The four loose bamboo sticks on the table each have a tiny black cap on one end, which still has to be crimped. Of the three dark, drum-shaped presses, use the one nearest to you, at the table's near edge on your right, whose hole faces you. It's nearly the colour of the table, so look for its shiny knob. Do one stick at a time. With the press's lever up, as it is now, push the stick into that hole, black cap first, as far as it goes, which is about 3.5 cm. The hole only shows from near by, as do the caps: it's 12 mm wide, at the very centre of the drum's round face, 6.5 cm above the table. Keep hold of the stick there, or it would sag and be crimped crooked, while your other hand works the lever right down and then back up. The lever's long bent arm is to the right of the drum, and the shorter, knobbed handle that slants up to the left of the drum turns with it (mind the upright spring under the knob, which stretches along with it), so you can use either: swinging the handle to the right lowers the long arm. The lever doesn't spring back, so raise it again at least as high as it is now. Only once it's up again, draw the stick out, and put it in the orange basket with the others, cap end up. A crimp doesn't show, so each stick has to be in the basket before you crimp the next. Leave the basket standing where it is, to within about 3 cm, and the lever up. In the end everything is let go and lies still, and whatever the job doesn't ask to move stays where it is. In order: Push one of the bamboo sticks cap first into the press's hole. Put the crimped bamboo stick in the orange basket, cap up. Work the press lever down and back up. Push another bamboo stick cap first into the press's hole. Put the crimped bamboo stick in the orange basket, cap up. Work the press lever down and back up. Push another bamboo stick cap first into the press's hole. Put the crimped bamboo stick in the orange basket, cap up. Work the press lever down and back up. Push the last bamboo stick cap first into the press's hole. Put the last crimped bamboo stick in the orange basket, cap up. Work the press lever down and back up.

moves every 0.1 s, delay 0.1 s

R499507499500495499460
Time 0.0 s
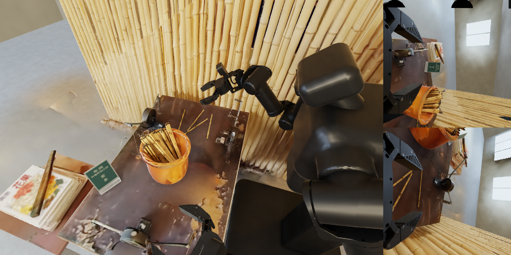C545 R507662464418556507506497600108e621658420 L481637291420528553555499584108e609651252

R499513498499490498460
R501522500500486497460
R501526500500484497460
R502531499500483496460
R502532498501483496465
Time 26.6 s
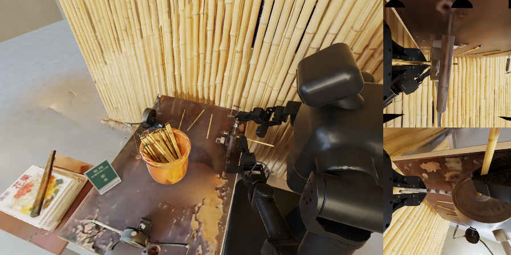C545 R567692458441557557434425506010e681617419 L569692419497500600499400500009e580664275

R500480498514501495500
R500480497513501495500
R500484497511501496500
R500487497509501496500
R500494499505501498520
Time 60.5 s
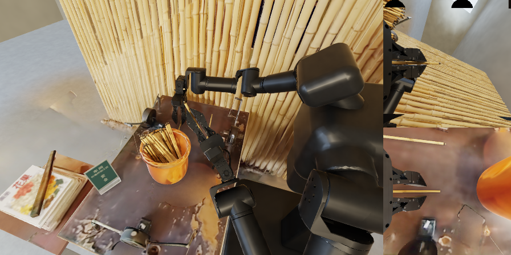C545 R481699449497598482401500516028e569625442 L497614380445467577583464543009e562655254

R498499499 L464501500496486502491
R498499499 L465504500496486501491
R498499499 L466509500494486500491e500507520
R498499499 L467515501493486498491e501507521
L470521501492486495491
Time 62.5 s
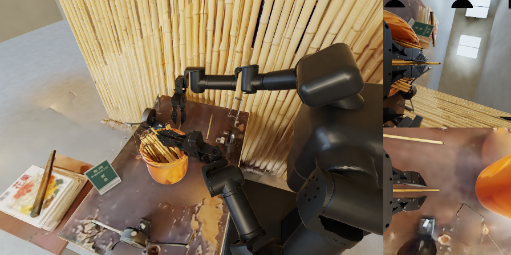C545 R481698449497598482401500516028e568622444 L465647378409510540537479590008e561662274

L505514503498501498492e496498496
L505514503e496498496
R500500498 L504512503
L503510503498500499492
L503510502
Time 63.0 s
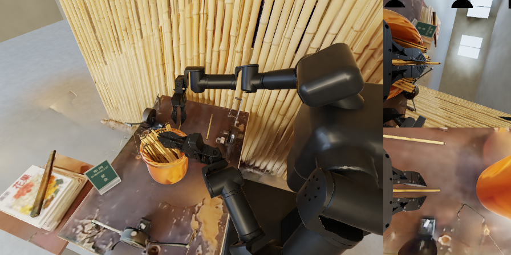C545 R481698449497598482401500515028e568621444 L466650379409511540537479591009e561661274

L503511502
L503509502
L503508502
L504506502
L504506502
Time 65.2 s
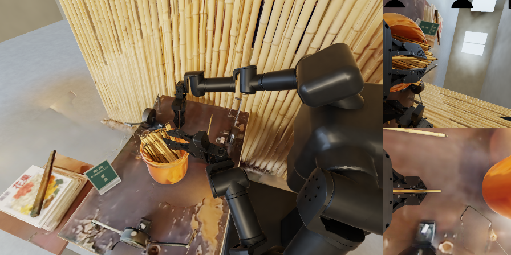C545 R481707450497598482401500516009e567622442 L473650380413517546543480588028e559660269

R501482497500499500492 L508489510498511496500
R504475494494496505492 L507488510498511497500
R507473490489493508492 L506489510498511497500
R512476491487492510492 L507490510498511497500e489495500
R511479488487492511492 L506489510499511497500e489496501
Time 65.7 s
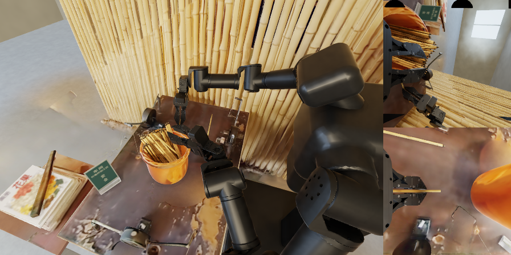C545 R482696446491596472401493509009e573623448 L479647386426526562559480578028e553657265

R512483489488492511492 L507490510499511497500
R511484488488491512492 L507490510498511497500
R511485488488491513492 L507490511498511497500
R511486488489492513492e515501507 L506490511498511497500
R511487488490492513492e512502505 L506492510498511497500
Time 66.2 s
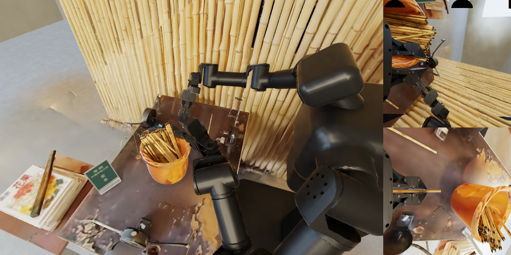C545 R487686438478583448404472496009e584625453 L485644392444534576573477564028e545653266

R512488488491491513492 L506491509498510497500
R511489487491491513492 L507491509498510496500
R510489487492492514492 L508490510498511496500
R509489484492492515492 L508490511498511496500
R510489483493492516492 L508490510498511496500
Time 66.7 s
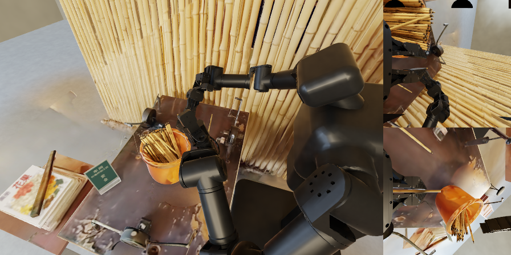C545 R493679431469567432416448487009e587627454 L491642398464541584583473549028e536648269

R509489482495493517492 L509490510498511496500
R509490482496493517492 L508490509498510496500
R510490481498494517492 L509490510498511496500
R510490479499495518492 L511491510497511496500
R513489479503497519492 L511491509497511496500e484486519
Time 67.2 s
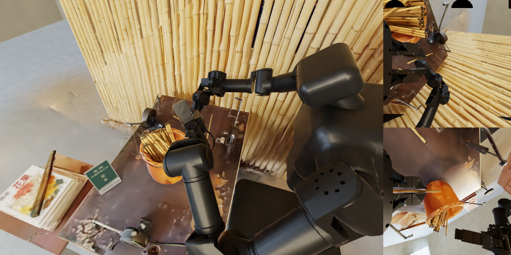C545 R498673421460550423438424482009e591632452 L497638403485547587589467533028e527641275

R513488479505500518492 L511490510497511495500e484485519
R515485479508503517492 L509490509497510495500
R516485478510505515492 L509490509497510496500
R518483477512508512492 L510492508497509496500
R518482477512511510492 L509492507497509496500
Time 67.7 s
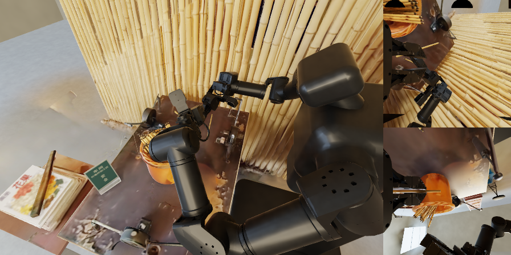C545 R503667410444547432462412471009e613641448 L504635407507552585590461517028e519633283

R520482479512512507492 L508494506497508496500e485475505
R520481481512512505492 L507494506498507497500e485475502
R518481483511512504492 L505497505497506498500
R517481485510512503492 L505497505498505498500
R515483488508511501492 L505495505498504498500
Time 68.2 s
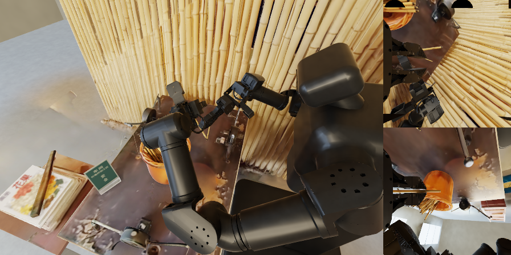C545 R512658401427552457464416459009e635650433 L508633410521555581589456507028e513623287

R513484490507509501492 L504497504498504498500e492481502
R508491494504506501492 L503497503499503499500e492483496
R507493495503505500492 L500500501499502500500
R507494497504506499492 L503499502499502499500
R505494495502503500492 L501498503
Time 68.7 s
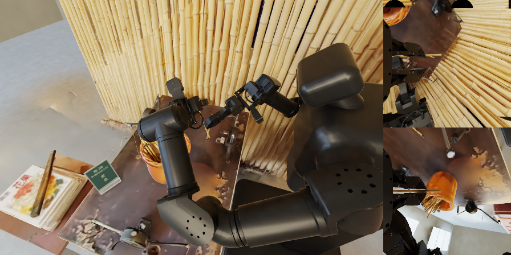C545 R517652398421555473459420456009e642653422 L511632411528556578588453503028e510617288

R505496496502503500492e507498496 L502498503500502499500e496489500
R505497499503504500492e508498496 L502498502e495487499
R505497496502502500492 L500500501499501500500
R504498498502502500492 L501500502
R504497499503503500492 L502499503499501500500
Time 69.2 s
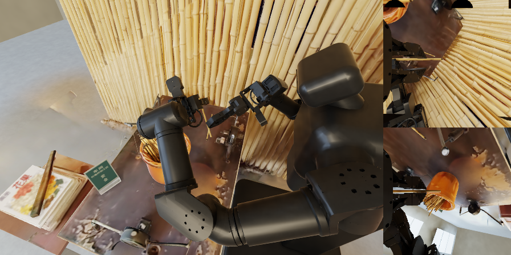C545 R519649396419555480458422454009e645652419 L511631412530556577588452501028e509614289

R503498498501503499492 L501499502
R503498498501502500492
R503498499502503500492e505497501
R502499499e504497503 Le498494497
R502500497 Le498494497
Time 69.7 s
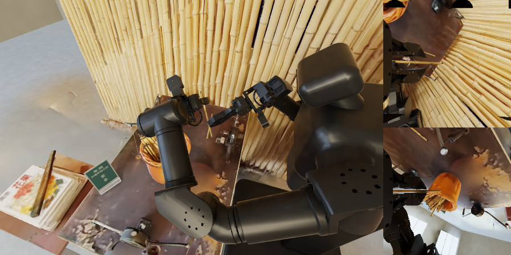C545 R520647396418556486456423454009e647653417 L512631413531557576587452500028e509613290

hold
R500502501
R500502502
R500502501
hold
hold
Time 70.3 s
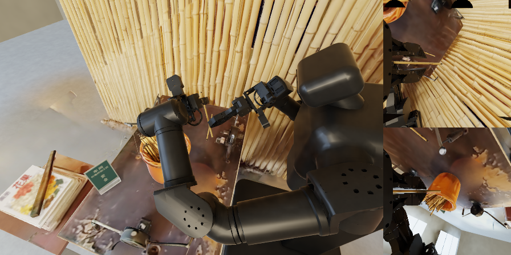C545 R520647395418556486456423454009e647652417 L512631413531557576588452501028e508612289

hold
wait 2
L503505506
L505509512
L507514515
L507515516
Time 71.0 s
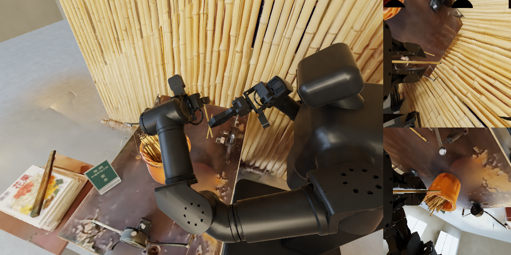C545 R520647395418556486455423454009e647652417 L513633416531557576588452500028e509612291

L506513513500501499500
Re501498506 L505511511
Re502497506 L501507506500500500471
L502503502500500500471
L500501500500500500479
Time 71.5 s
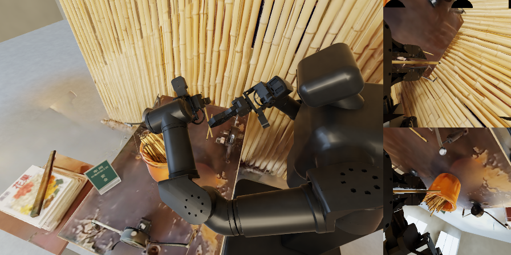C545 R520648395419556486455424454009e647652418 L515637421532556576588452499015e510614295

L501501500500500499492
R500499500500499500522 L501501501500500499492
R500499500500499500522 L501501501500500499492e498495498
R508494502500500500519 Le498494497
R516490504500501500508 L498501499
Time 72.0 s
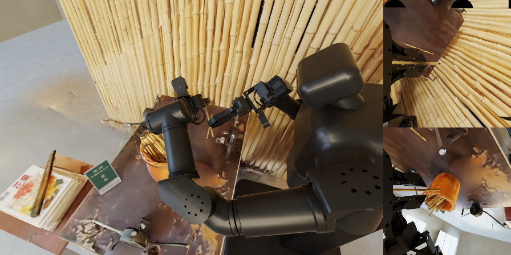C545 R521647395419556485456423454025e648651419 L515637421532556576587451499008e510614295

R519495514496503498500
R518503523492505496500
R513513531491508493500
R509519534490509491500
R506522533490510491500 L503505492502499497492
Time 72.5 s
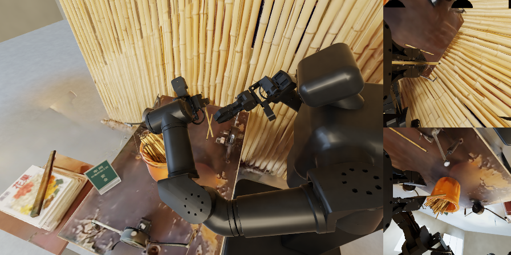C545 R528647403421559484448422466029e656647419 L515637421532556576587451499008e510614293

R505523533492511491500 L506510484504498494492
R505524530494512489500 L511517477505497491492
R504525529496513488500 L516517475506497490492
R502524525499513488500 L518519473507496489492
R503524522502513488500 L519518473507496488492
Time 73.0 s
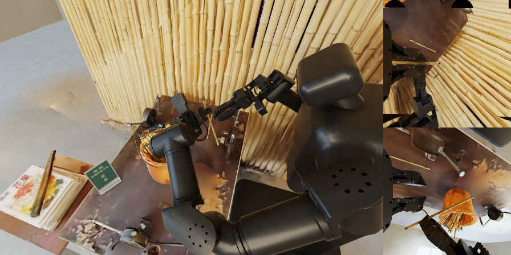C545 R531659420431572494429431487029e655647418 L519643412534545582581441499008e514624280

R505520515506512489500 L521519473506496488492
R507518510509511489500e489505503 L521518475506495489492
R509513504512510491500e495502501 L522517475506495489492
R512511502515508493500 L522517475505495489492
R518510499515507495500 L523517475505494490492
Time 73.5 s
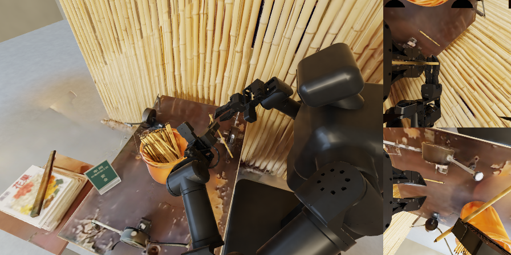C545 R534669429447582523416447494029e651650416 L528652399533529590568427498008e527636261

R523510499515507496500 L524517475505494490492
R529509500515507498500e531484482 L526516476504495489492
R533509501515506500500e539475486 L525516477504494489492e537510472
R536509502513505502500 L527515478504494489492e538508474
R537510504510505503500 L528516479504494488492
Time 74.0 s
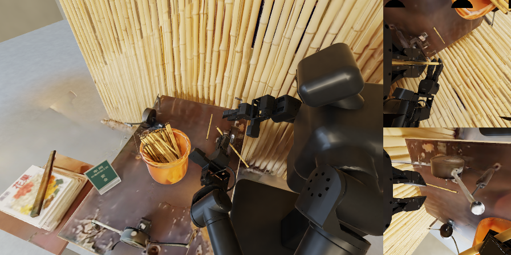C545 R547670433452569554415449491029e663644408 L539660388527515595555416498008e544641245

R538510507508504503500e537461499 L529515481503493489492
R537510509507504503500e531462508 L531517483503493488492
R532509510506502504500 L535517487503494487492
R529509510505502504500 L534518490502494488492
R526508512504502504500 L535517496502494488492
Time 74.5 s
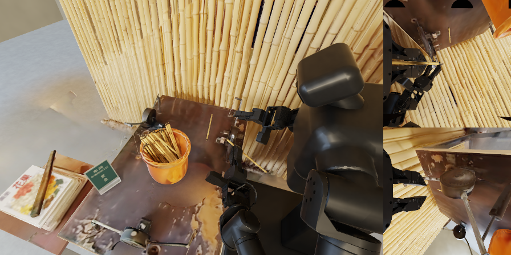C545 R562672439450555567420441488029e679627406 L553667380517505598538407498008e560642236

R522507512503502504500 L535517501501494488492
R518506512502502503500e507485510 L534519507501494488492
R515506511501501503500e505488512 L531519511501495489492e537516512
R511505509501500503500 L529518516500496490492e536517517
R510505509 L524518519500495491492
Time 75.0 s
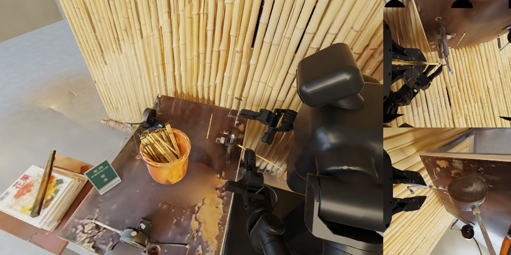C545 R570673445447547571425435488029e684618408 L569676383507500600520402499008e576648239

R507505508500501501500 L521517523500495492492
R504504508501501502500 L522518525500497492492
R502504507 L518516527500498494492
R500504507 L516516527499498495492
R499502505 L513514526499498495492
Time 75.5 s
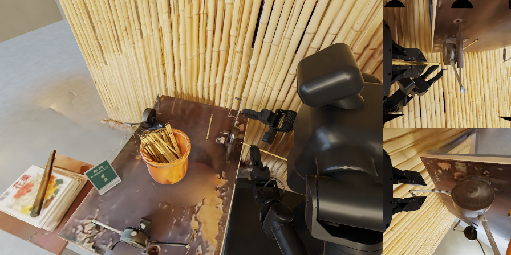C545 R573675448447545571427433488029e684617409 L578684396501499600508400499008e588656251

R500501502 L511513524500498496492
L508512522500498497492
L506510520500499497492
L503505512
L502504510e507502511
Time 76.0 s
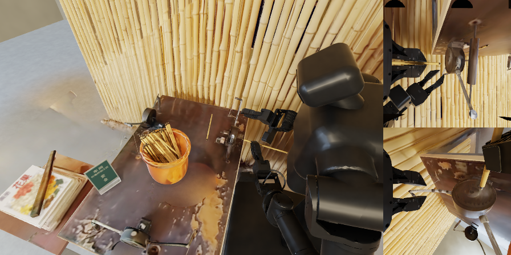C545 R573675449447545572427433488029e684617410 L582690407498500600502400500008e593660263

L502505512500500499492e507503513
L500504509
L499504506
L498502507500499499492
L498501507
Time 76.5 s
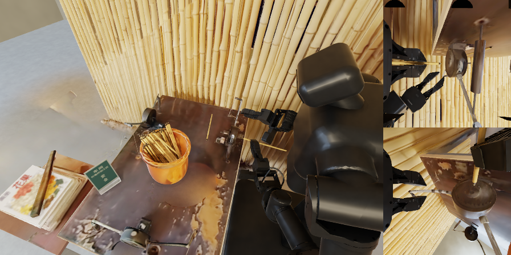C545 R573675449447545572427433488029e684617410 L582692411498500600500400500008e594662267

L496501505
L494501503
L494500503e490502502
L494500503e490502501
L496500502
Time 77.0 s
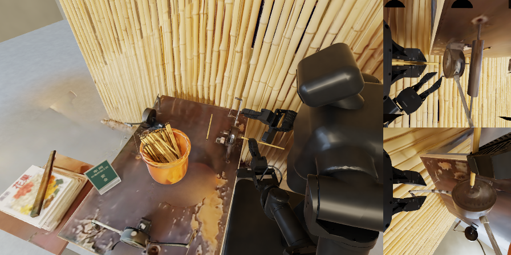C545 R573675449447545572427433488029e684617410 L580692413496500600500400500008e593662270

L497500501
hold
hold
hold
R499501502 L498501500
R497502504 L496501500
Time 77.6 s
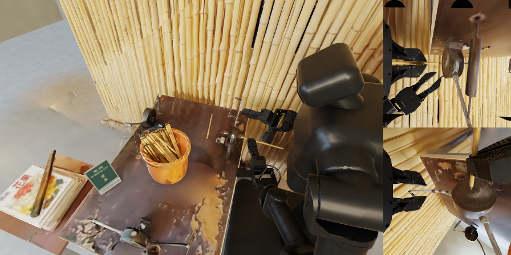C545 R573676449447545572427433488029e684617410 L579692413497500600500400500008e591663270

R496502505 L495501499
R496503504 L495501500
R496504504 L496500501
R497503504 L496500501
R496503504 L496499501
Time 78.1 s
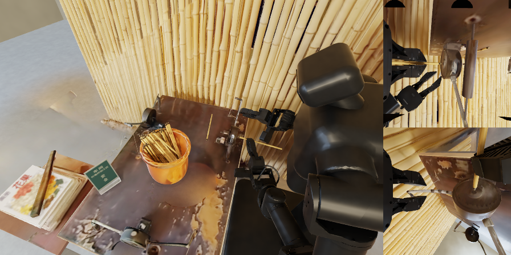C545 R571677451447545572427433488029e683619412 L578692413497500600500400500008e590663270

R496503504 L495499502
R496503504 L495499502e491501501
R497503504 L495499502e490501501
R496504504 L498500502
R496503504 L498500502
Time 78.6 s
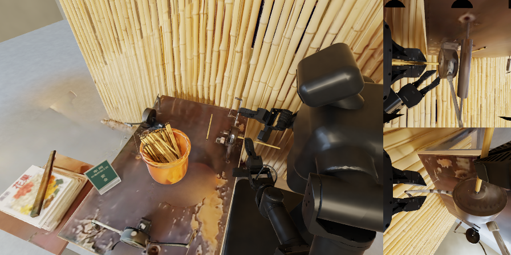C545 R569678454447545572427433488029e682621413 L575692414497500600500400500008e588663270

R496503504 L496500502
R496503504 L495499503
R496503504 L494499503
R497503504 L493499503
R497503504 L493499503
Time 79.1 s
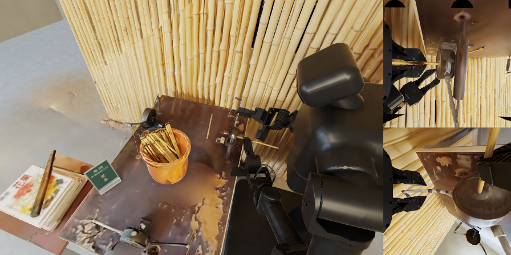C545 R568680456447545572427433488029e680623415 L573692415497500600500400500008e586663271

R496503504 L493499503
R497502502 L493499503
L493499503
L493499503e491501502
L494499503e490501502
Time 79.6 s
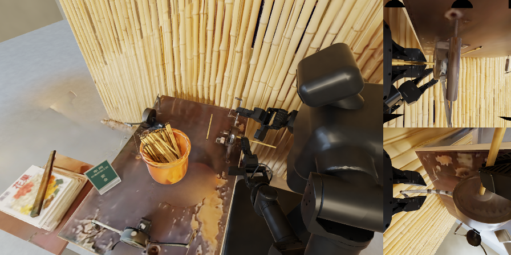C545 R567681457447545572427433488029e679623415 L570692416497500600500400500008e584664272

L496500502
L497500502
L497500502
L497500502
L496499502
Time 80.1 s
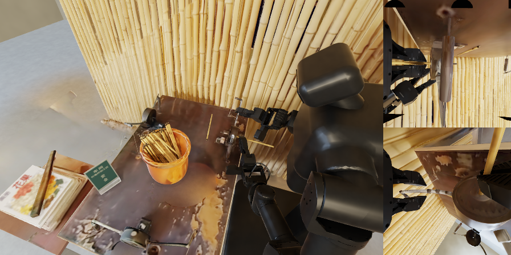C545 R567681457447545572427433488029e679623415 L568692417497500600500400500008e582664273

L495499502
L493499502
L492499502
L500500500500500500492
hold
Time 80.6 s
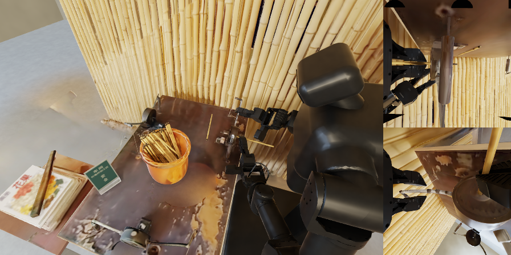C545 R567681457447545572427433488029e679624415 L568693417498500600499400500008e581664273

hold
hold
R500500500502502501478
R501499500505504501478
R501501500503504501483
R501502500500502500495
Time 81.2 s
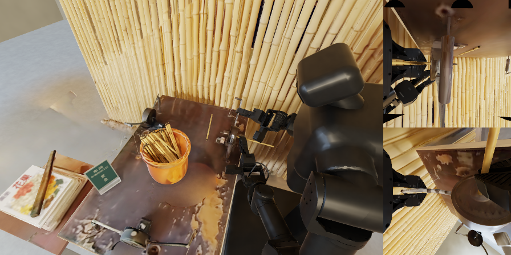C545 R567680457448542575427433487011e679626412 L568693417498500600499400500008e581664273

R501507502495500502500
R501513503491500503500
R501517503489500504500
R501519503487500505500
R501520501486499505500
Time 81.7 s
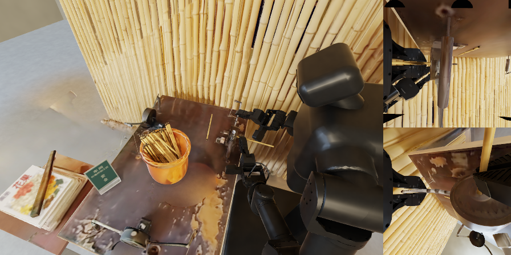C545 R567686458447549569431428498010e679625415 L568693417498500600499400500008e581664273

R501519500487499505500
R500519499487499505500
R500520499487500504500
R500511499492500502500
R500509498493499502500
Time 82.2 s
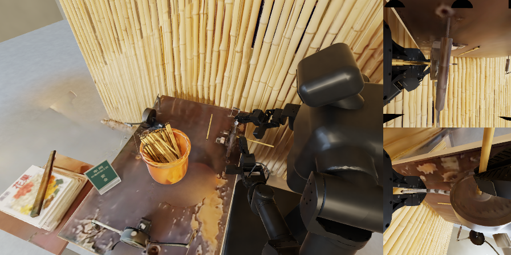C545 R567696459442559557437424515010e679620422 L568693417498500600499400500008e581664273

R500512498492499503500
R500509498494500502500
R500507498495500501500
R500508498495500502500
R500507498496500502500
